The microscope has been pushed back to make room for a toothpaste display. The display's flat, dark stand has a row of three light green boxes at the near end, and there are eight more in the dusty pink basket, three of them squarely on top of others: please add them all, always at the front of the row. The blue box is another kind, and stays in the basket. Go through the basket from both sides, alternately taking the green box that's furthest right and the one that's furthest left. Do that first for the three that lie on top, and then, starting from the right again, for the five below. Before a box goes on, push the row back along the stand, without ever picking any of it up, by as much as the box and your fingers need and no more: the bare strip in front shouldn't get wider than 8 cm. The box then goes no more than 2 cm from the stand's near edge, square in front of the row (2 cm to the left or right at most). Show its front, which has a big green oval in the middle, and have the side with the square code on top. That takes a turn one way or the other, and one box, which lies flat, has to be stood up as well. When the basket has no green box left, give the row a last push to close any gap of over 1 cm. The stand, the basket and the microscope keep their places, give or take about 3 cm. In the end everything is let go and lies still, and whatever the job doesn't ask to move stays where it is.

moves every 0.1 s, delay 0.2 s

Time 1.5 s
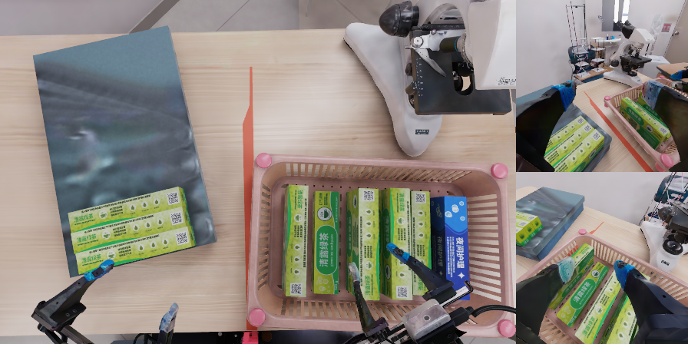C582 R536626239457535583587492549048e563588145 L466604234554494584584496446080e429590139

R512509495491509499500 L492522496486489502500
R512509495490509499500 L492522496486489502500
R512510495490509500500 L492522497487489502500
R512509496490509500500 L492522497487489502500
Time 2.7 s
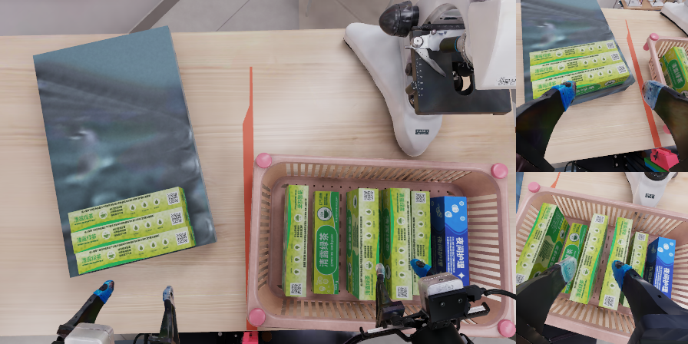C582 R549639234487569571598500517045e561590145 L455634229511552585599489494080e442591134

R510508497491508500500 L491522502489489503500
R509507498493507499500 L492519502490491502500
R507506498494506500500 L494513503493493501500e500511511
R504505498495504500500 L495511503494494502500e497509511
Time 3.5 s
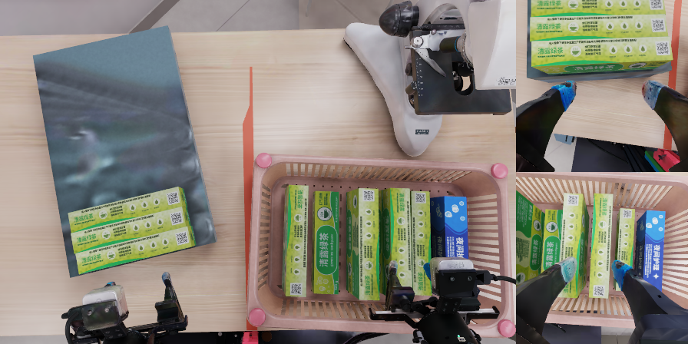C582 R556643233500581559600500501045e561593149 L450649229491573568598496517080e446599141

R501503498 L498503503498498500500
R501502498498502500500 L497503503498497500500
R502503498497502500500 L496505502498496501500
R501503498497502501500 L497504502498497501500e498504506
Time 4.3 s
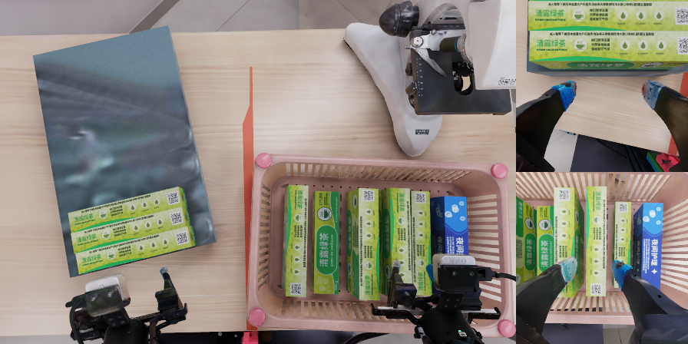C582 R557645233502583556600499497045e561594150 L448653229486577562597500523080e446602144

hold
hold
hold
hold
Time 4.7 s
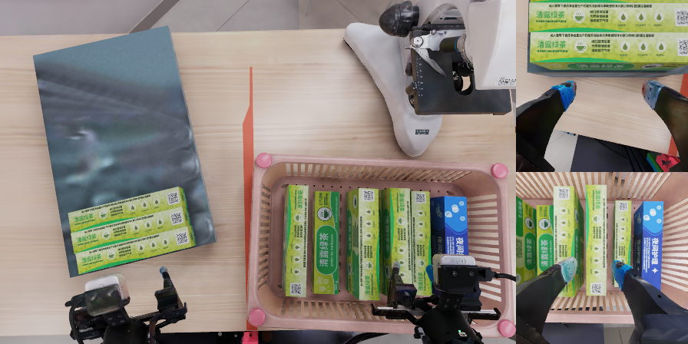C582 R557645232502583555600500497045e561594150 L448652229486577562597500523080e446602144

hold
R500507498 L499503502
R499514497 L499506504
R498522495 L499509510
R497526495 L499511514501499500500
R498525497 L498507518
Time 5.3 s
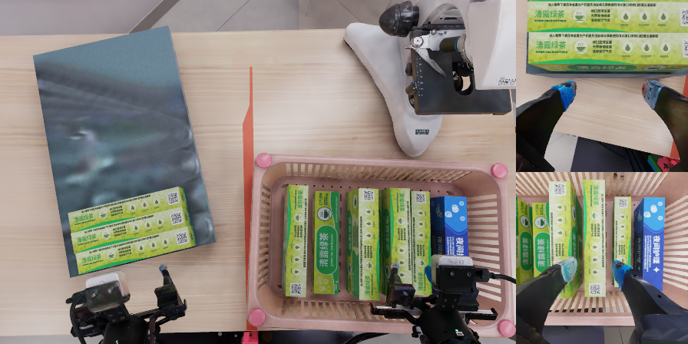C582 R558648232503584555600499496045e561595150 L448654230485577562597500524080e446603146

R498523499 L499504517
R499517501 L498500519
R498513500 L497498521
R498507501500499500460 L496497522
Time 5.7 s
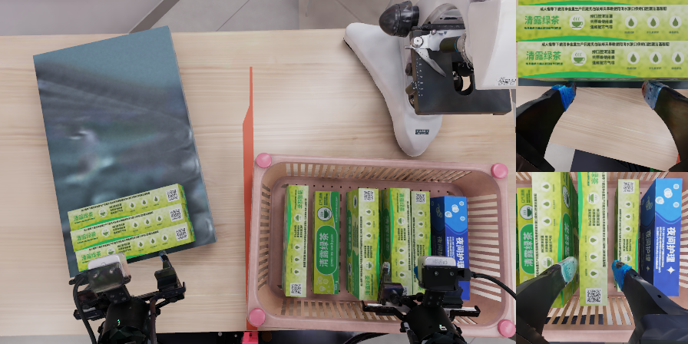C582 R558657231503584555600500496045e559596150 L446657236484578561597500525080e446606151

R497503500500499500460 L496497522
R499493501500500500469 L495497522
R499486501500500500475 L494497521
R499473502501499500475 L494497520
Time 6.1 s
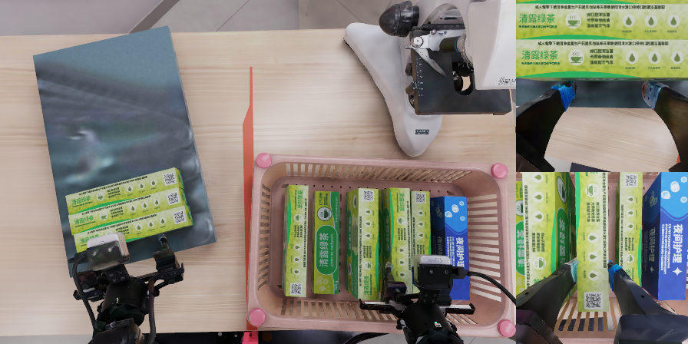C582 R557659231503584554600499496026e558597151 L446658243485578561597500525080e446609158

R501463503502500499475 L494497519
R501471504 L496497514
R500476503 L497497510
R501477501 L497498508
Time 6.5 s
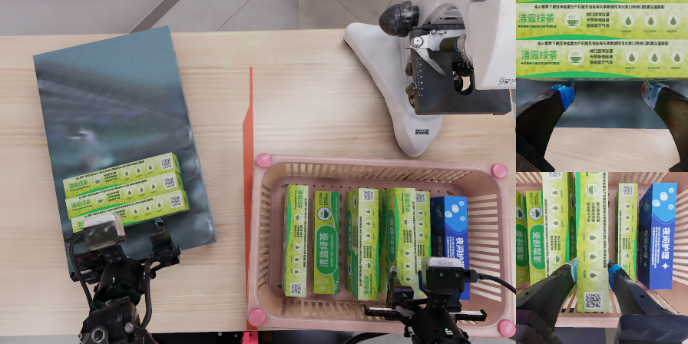C582 R557652230502585552600500496026e560595150 L444658248485578561597499525080e446611163

R502482503 L498496502e494499502
R502491503 L500495497e494498496
R501498501 L501490494
R501498501 L502487494
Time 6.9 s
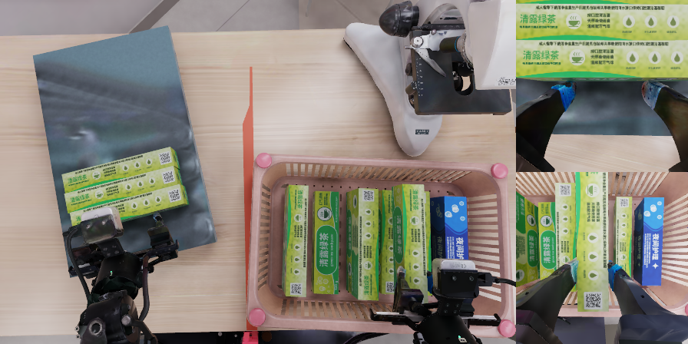C582 R557644231502584554600500496026e561594149 L444657251485577561597499525080e445611165

R501497502 L500488494
R501497502 L500490495
R500498501 L500494495
L500494497
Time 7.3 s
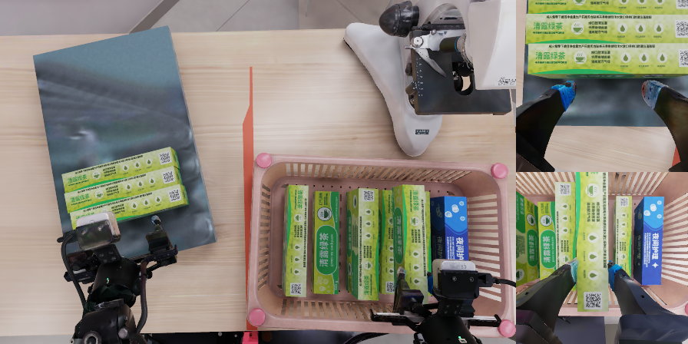C582 R557644231502584554600500496026e561593149 L444653249485577562597499524080e443610163

L499494497
L499492497
L499492496
L499494497
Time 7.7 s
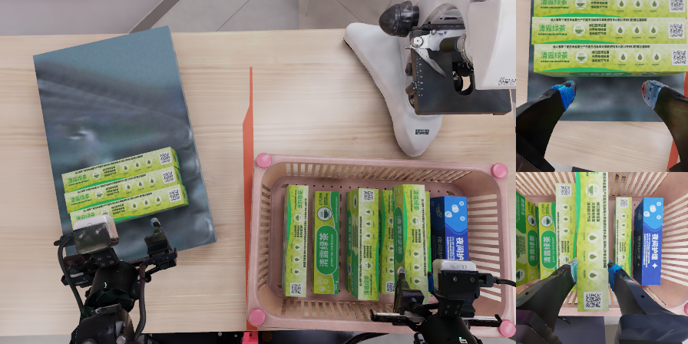C582 R557643231502584554600500496026e561593149 L445650248485577562597499524080e443610162

L499497498e505501498
Le505501498
hold
hold
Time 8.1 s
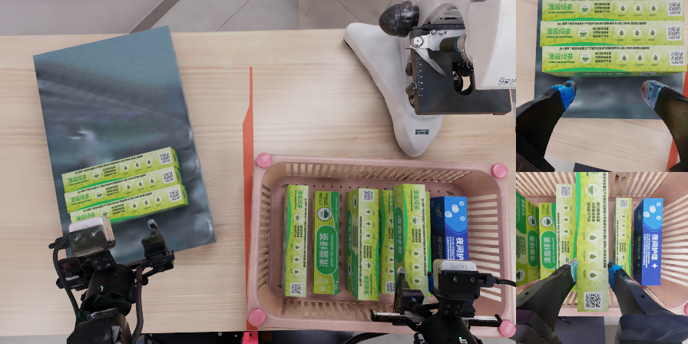C582 R557643231502584554600500496026e561593149 L444648248484577562597500525080e443610162

hold
hold
hold
hold
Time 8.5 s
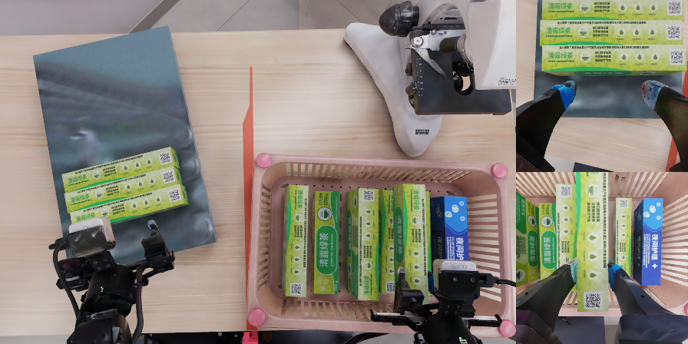C582 R557643231502584554600500496026e561593149 L444648248484577562597500525080e443610161

hold
R495499501500497500490 L499500498
R491498501500494500490 L498500497
R480497503500489500490 L497501496
R470496503499484500490 L497500496501499501500
R464495504499482501490 L498500495
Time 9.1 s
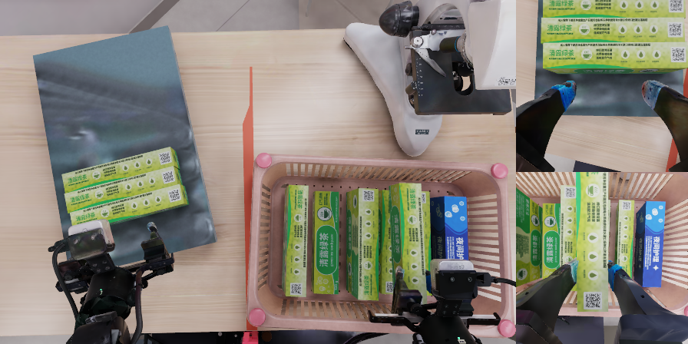C582 R555643231500584555600499501026e562593149 L444649247484577562597500525080e444610160

R464493506500481501490 L498500495
R463494506500481501490 L495500492501498500500
R463494506500481500490 L493500490
R462495506501480500490 L493501487501497500500
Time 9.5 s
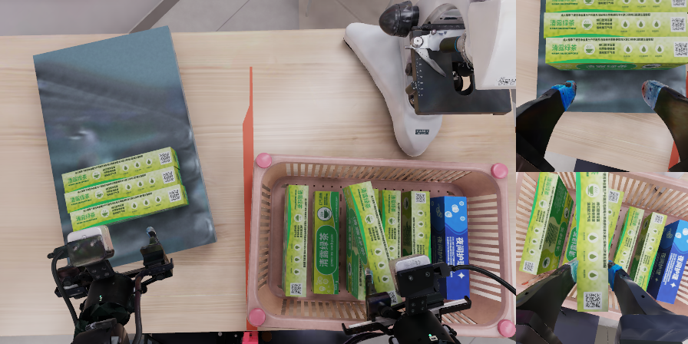C582 R541641232487585552597501524026e564594153 L443649245484576563597501525080e444609158

R461495506501480501490 L493501488
R476497504500487501490 L495501492
R477497505501488500490 L495500492501498500500
R471499504500484500490 L495499491
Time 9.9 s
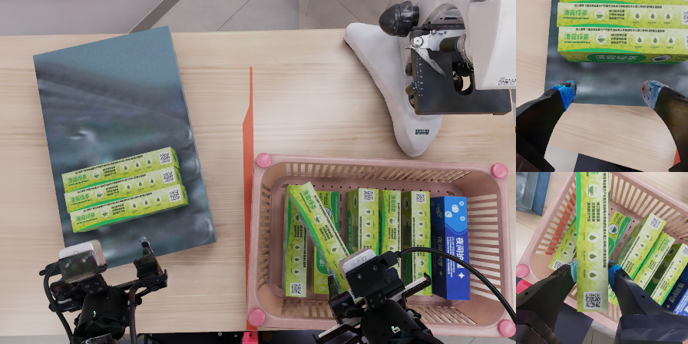C582 R527639233473584547588502547026e565597160 L441649240482575563596500528080e444607153

R475499503500487501490 L496501492
R475499504500488501490 L495501491501498500500
R469500504500484500490 L493500489502497500500
R475499503500488501490 L495501491
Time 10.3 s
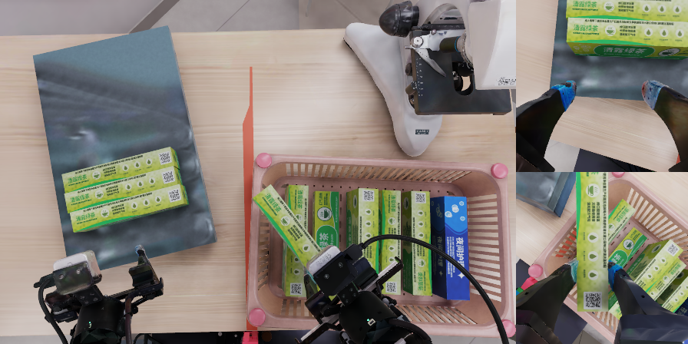C582 R518639235465584543579501562026e564600166 L439649237480574564596500529080e444605150

R475499505500488500490 L496501491500498500500
R470501505500484500490 L495499489501498500500
R475500504501487501490 L496501490
R476501503500488500490 L495501490501498500500
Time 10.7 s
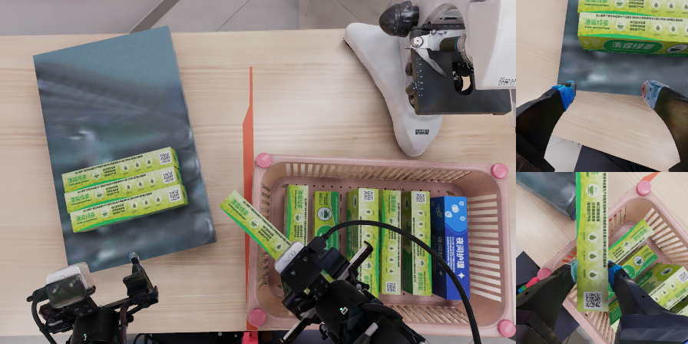C582 R508638236458583535566501575026e561603174 L437649234478573564595501532080e444603146

R469502504500484499490 L494500490
R474500504501488501490 L496501490
R475501504501488501490 L496501491500498500500
R470503504500484500490 L495500491502498500500
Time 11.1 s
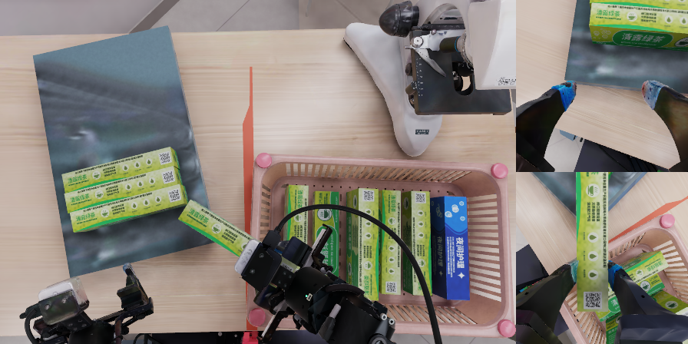C582 R497639237451583528551501586026e556606182 L435649229476573565594501534080e445601143

R475501503500488500490 L497501493
R475501504500488499490 L496501492500498500500
R470504504500484499490e487496531 L495500491
R475501503501487500490e493494527 L496500492
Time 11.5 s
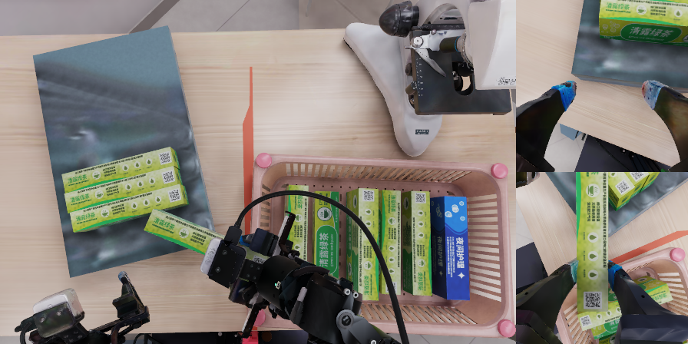C582 R487639238447582520536501593027e551607189 L433649226474572565593501536080e445598140

R477503505501487499490 L496501492501498500500
R470506505500484499490 L496500491502498500500
R475502503500488500490 L497502491e496493494
R476502503501488500490e489488527 L498501494e494495497
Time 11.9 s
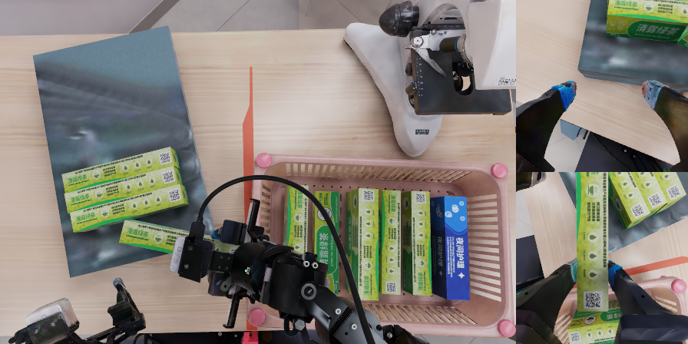C582 R477641239445583510517500599027e546605198 L431649223473571565593501538080e446596137

R475505504500486499490e487484531 L498500497
R478505505501487498490 L499500498500499500500
R481504504501490498490 L498500498
R484504503500491498490 L498500498
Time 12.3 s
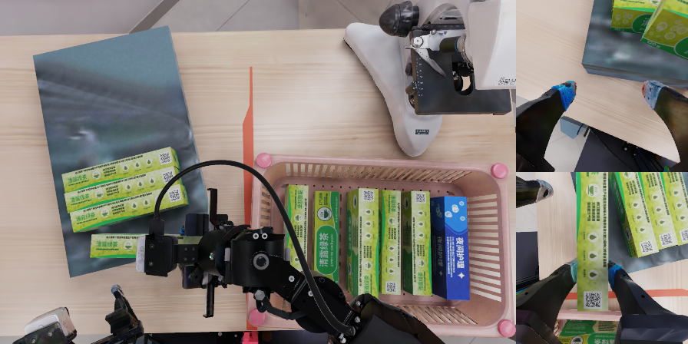C582 R467642240444583500500500600027e540602208 L431649221473571565592500539080e445594136

R485503502500492499490e489485520 L499500498
R488502503500494499490e493483520
R493503504501495498490 L499499499
R495502504501496498490
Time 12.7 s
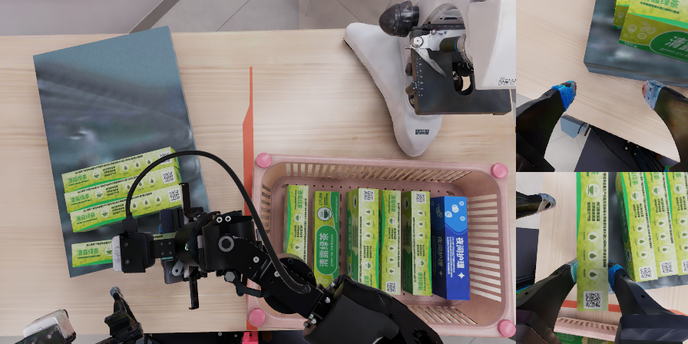C582 R460643240444583493488500599027e534598214 L430649220472571565592500539080e445594135

R494501502500496499490 L498500499501499500500
R493501501500496499490e493488512 L498500498
R493501502501496499490e493486512 L498501497
R495502504502496499490 L499501497
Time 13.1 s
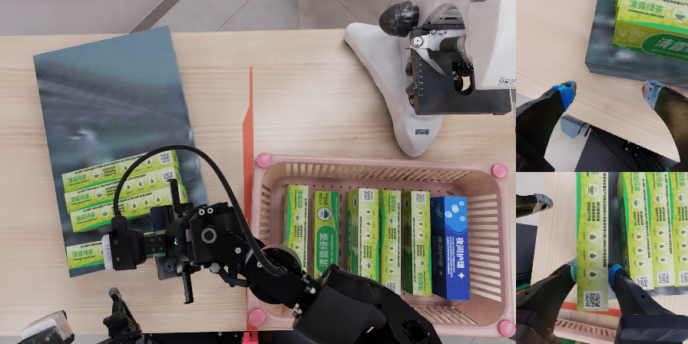C582 R457644241446583490483500598027e531595217 L430649220472570565592501539080e445593135

R497501503
hold
hold
hold
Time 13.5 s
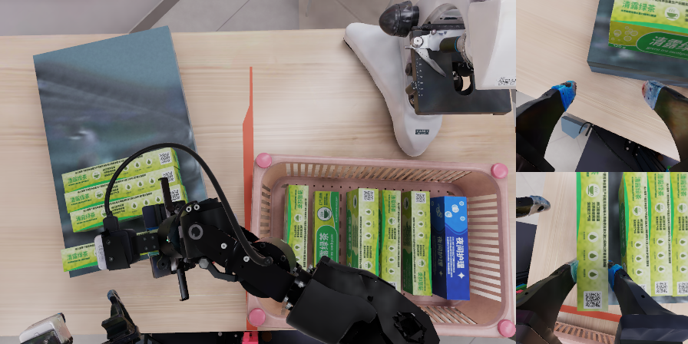C582 R455645241446583489479499598027e529592219 L429649219471570565592501540080e445593134

hold
hold
hold
hold
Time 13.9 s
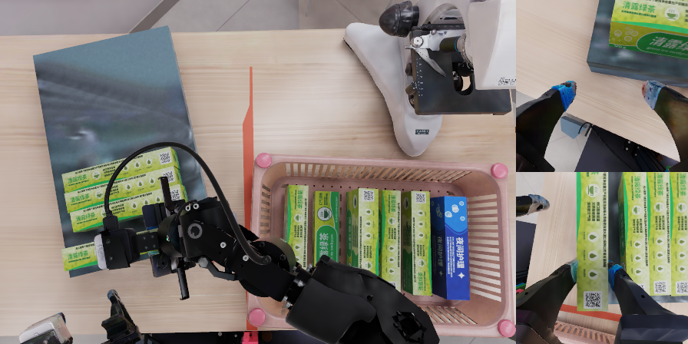C582 R455645242446584489479499598027e529592220 L430649219471570565592500540080e445593134

R500504499
R500508497499499500490
R501515497499498499490
R502519497
R502519497
R502517497
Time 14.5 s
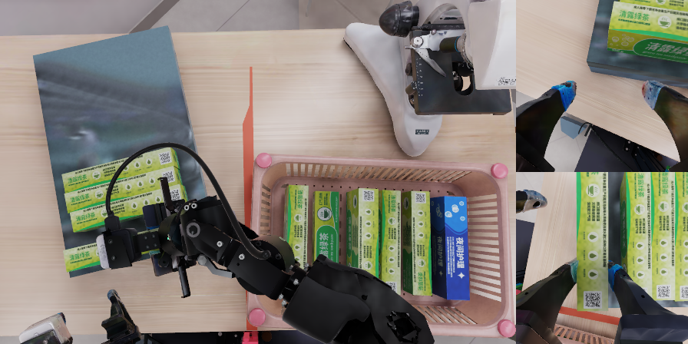C582 R455648242446584488477499597027e528592219 L430649219471570565592500540080e445593134

R501512497
R501509497
R501505498499500500515
R500503498499500500515
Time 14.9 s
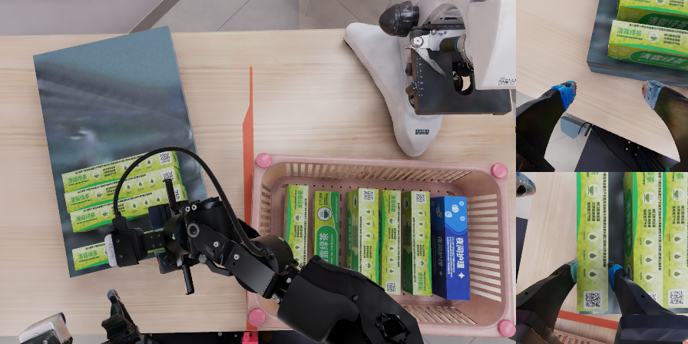C582 R456653242447584488477499597027e526592219 L430649219471570565592500540080e445593134

R500502498500500500513
R502503499
R503503500
R503503499
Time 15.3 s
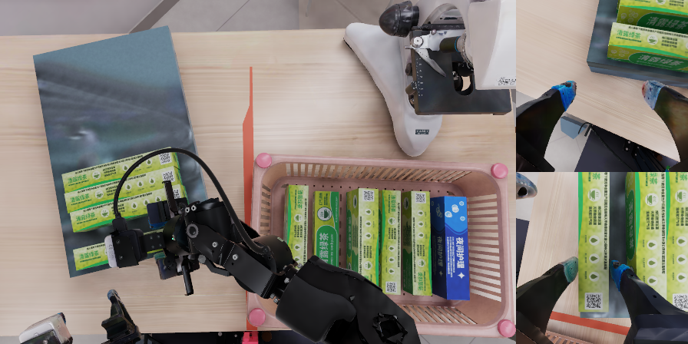C582 R455653241446583487477500597040e526592219 L430649219471570565592500540080e445593134

R503503499
R502497500
R502492500
R500481500
R499474501
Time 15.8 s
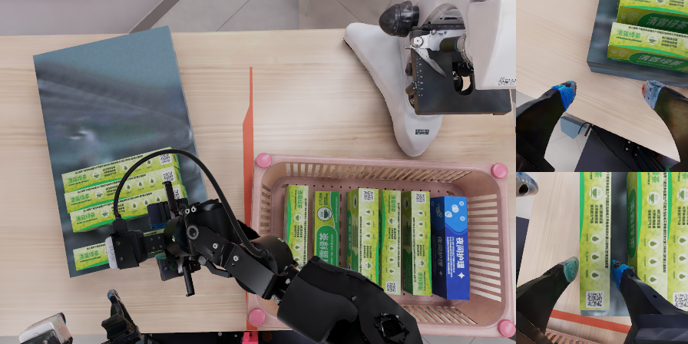C582 R456653240447584487476500597040e526592219 L430649219471570565592500540080e445593134

R498475503
R498481503
R499490503
R500495503
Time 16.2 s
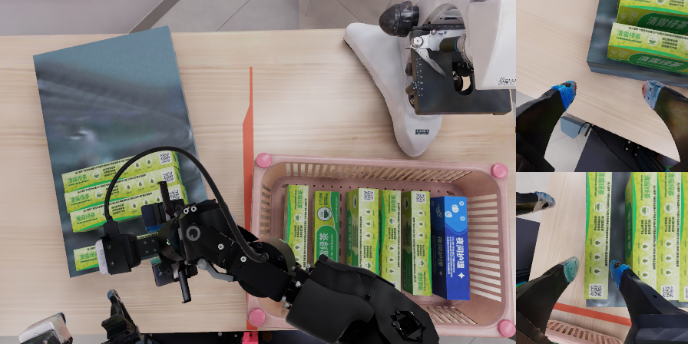C582 R455645240447584486476501597040e529591220 L430649219471570565592500540080e445593134

R500497503
R500498502
R500498502
R500498502
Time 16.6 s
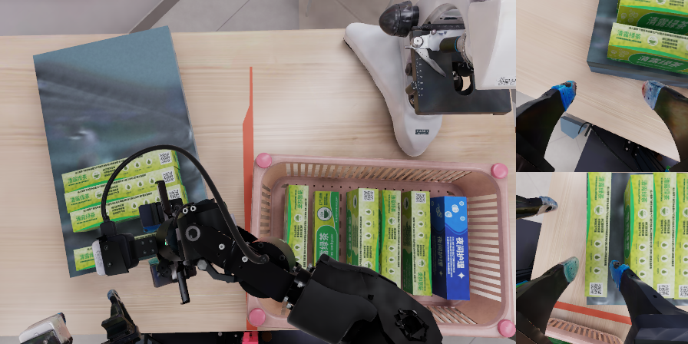C582 R455644240447584487476500597040e529591220 L430649219471570565592500540080e445593134

R500499502
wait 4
R503500500500503500500
R505499500500505500500
R511500498499511500500
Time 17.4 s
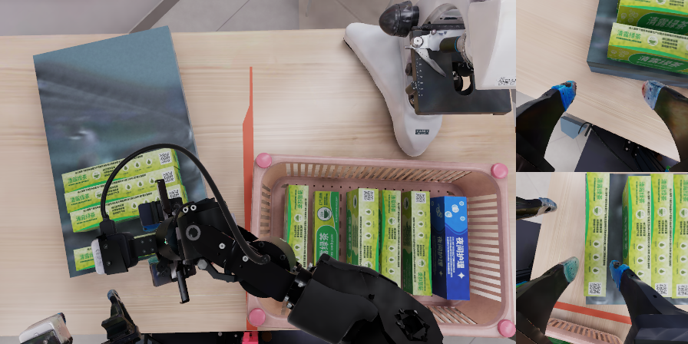C582 R455643241447584488477500597040e530591220 L430649219471570565592500540080e445593134

R514502494499516500500
R518502492499518501500
R517501492499518501500
R518501493499518501500
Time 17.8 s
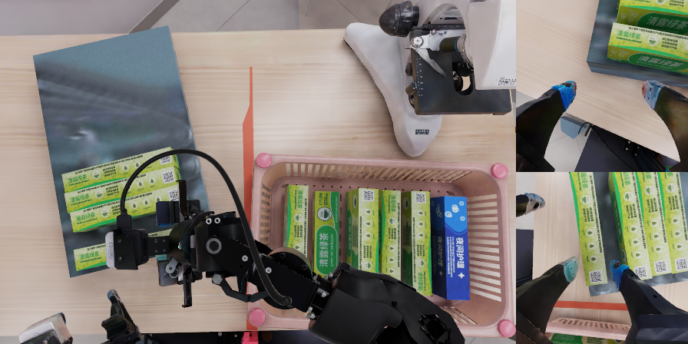C582 R460643242445584499496499600040e537594218 L430649219471570565592500540080e445593134

R518501493499518501500e517516476
R520501493499518501500e516515475
R519501492498519501500
R520501494498518500500
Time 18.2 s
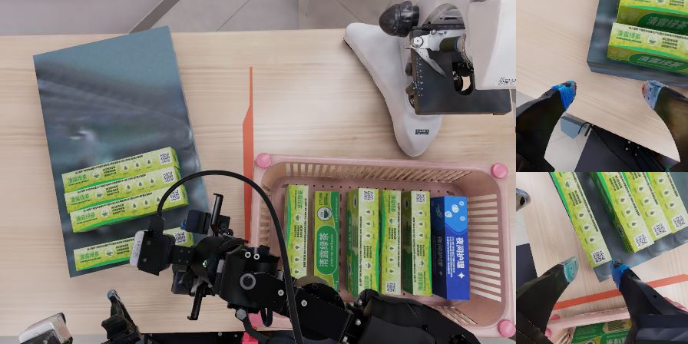C582 R468643241446583513523499597040e545598211 L430649219471570565592500540080e445593134

R519501494498518500500
R521501494499519500500
R521501493498519500500
R522501494498519500500
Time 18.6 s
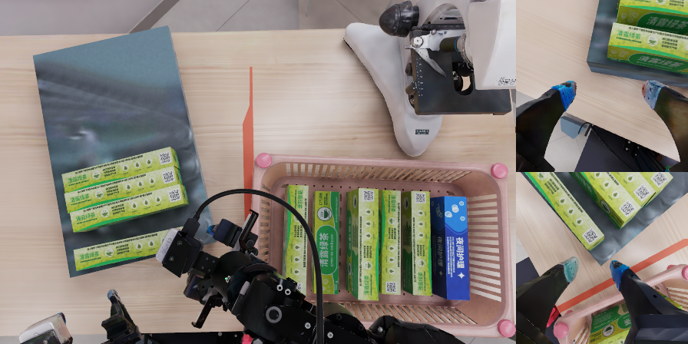C582 R476643240452583527549500587040e551601204 L430649219471570565592500540080e445593134

R522501495499519500500 Le495499500
R523502494498519500500 Le495499500
R522502493498518500500
R522501495499518499500e502507476
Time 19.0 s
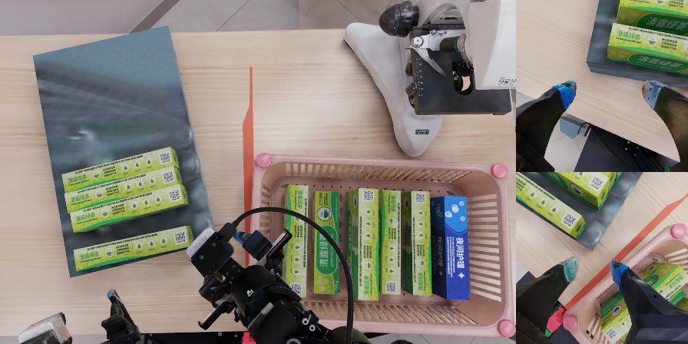C582 R485643240461584538571501570040e555603197 L430649219472570566592500540080e445593134

R522502494498518499500e498508474
R520503493498519501500
R520502494499519500500
R521502494499519500500 L505501503500501500500
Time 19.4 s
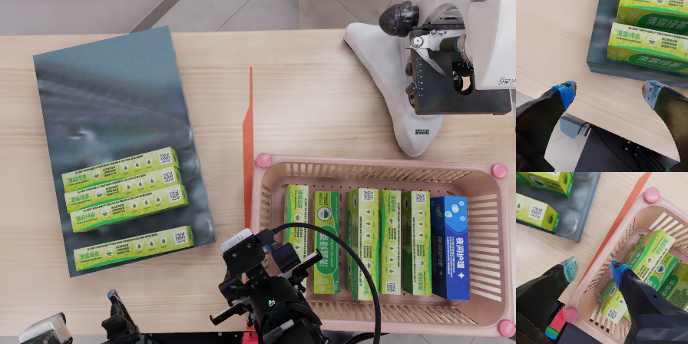C582 R495643239474584547587500549040e556605189 L430649219472570566592500540080e445593134

R521502495499518500500e491507472 L510502506499502499500
R522503494499518499500e488508468 L521503513497506499500
R517504492498517501500 L526502519497508499500
R511503494499512501500 L522500518499506499500
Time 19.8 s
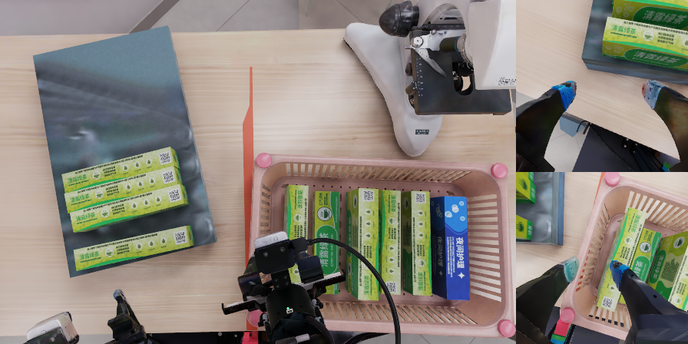C582 R504643239488584553597499524040e555606182 L433650220474572564593500538080e444594135

R509502496500509500500e487503480 L518499515500505499500
R508503496500508500500e486503480 L516501512499505499500
R507503495499507500500 L515501512499504499500
R506502496499506500500 L511500511499503500500e507509509
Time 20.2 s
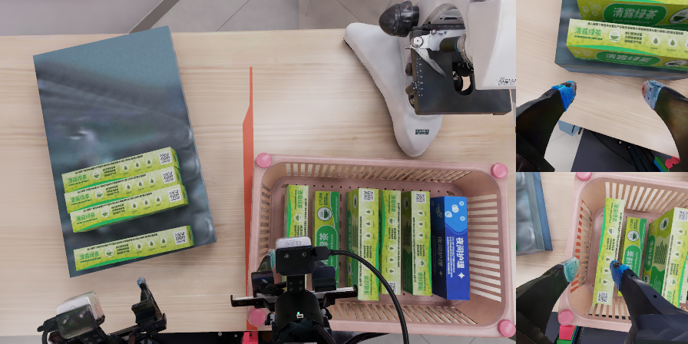C582 R509644238497584555600499507040e551608174 L441651225480575564595499530080e444598140

R504502497500505500500e486501485 L509499509500503500500e507508507
R503502497500504501500e483501482 L508499508
R502503495499503501500 L507500506500502500500
R503502497499503500500 L508500506
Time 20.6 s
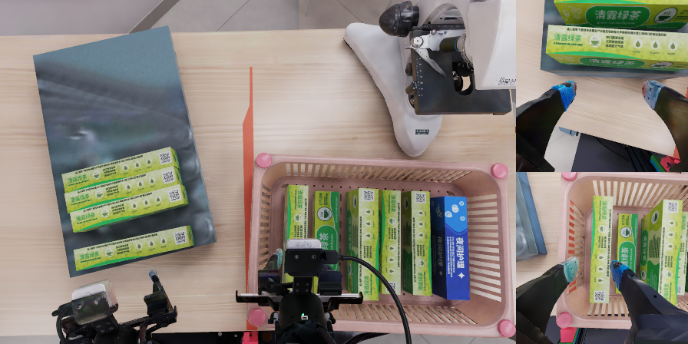C582 R512644237501583555600499499040e547609169 L445652228483576563597500526080e445601143

R502501498500502500500e485500488 L508500506499502499500
R503501498500503500500e481500485 L508500507
R501502496 L504499506
R500501498 L502499504
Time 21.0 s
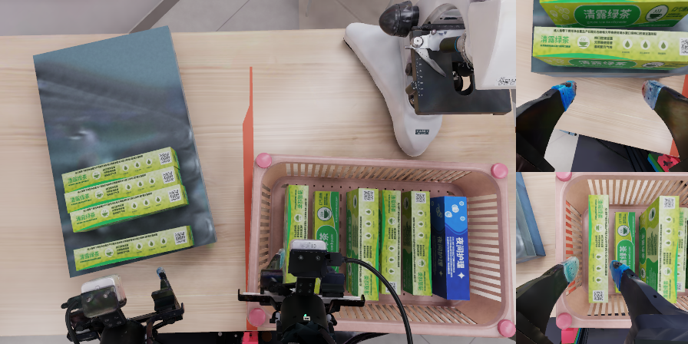C582 R513644237503583555600499495040e543609165 L447652229485577562597500524080e445602144

Re495499495 L501499502
Re495499495 L501499502
R499501498 L501499502
L501499502
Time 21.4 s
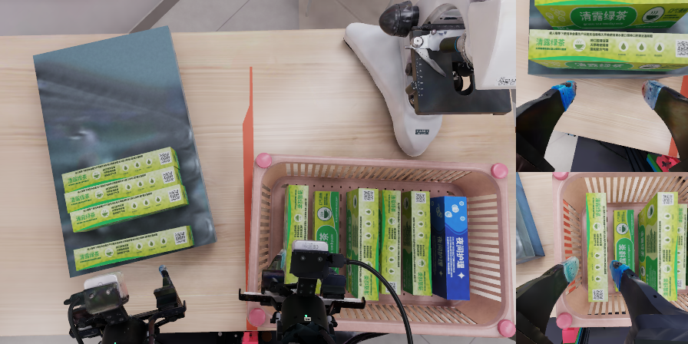C582 R513645237504584555600499494040e540609163 L448652230486577562597500523080e445602145

L501499502
hold
hold
hold
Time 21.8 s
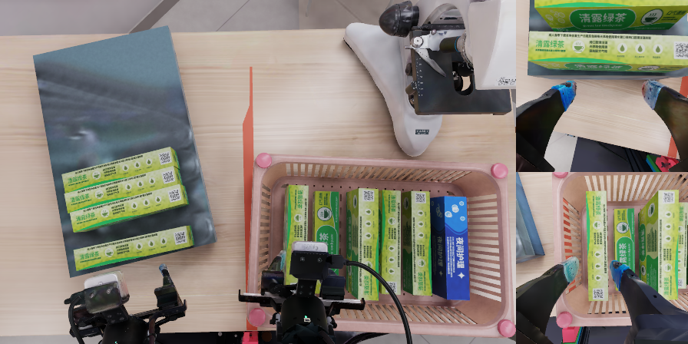C582 R513645236504584554600499494040e540609162 L448652230486577563597499523080e445603145

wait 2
R501506496 L499504502
R501512492500499500500 L499507504500501500500
R501521488 L498510510
R503527487499498499500e494494483 L497511515
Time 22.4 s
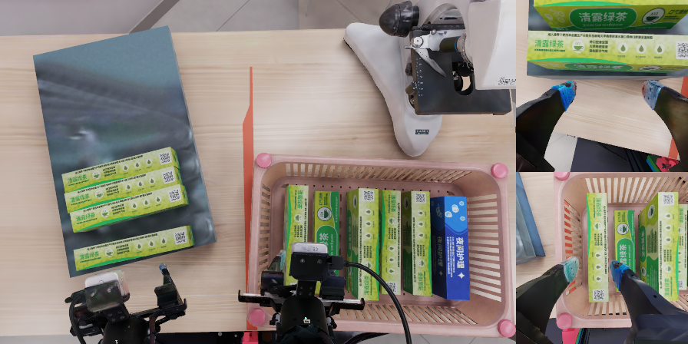C582 R513645236503583556600500494040e539608161 L448653231485577562597500523080e445603146

R503528491e491496487 L496507520
R501528493 L496502522
R501520498 L495499523
R500516498 L494498523
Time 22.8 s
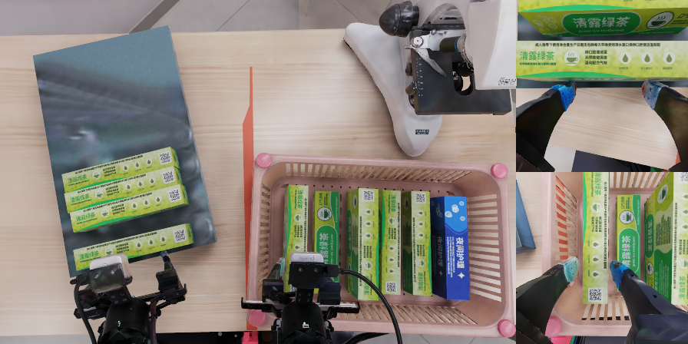C582 R513654233503583556600499496040e538607156 L447657236486577562597500522080e445606151

R500508500499500500460 L494498522
R500504499499500501460 L494498521
R500493501500501501472 L494498520
R500485501500500500475 L493497521
